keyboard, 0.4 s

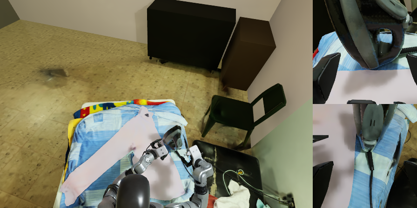R 208 909 359, -37 61 70, 90 3 44, 82. L 77 936 419, 65 39 66, 47 48 -74, 82. Camera 1107, 2 78 63, 100 -3 0

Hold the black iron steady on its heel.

L> d16 r5 s6 i5 e2 j3
